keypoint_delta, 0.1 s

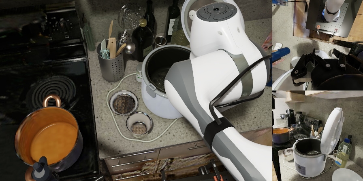R 200 626 319, 17 98 -6, -92 13 -36, 78. Camera 973, 0 86 52, 100 0 0

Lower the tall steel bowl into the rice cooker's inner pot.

R475529501487502523508499499
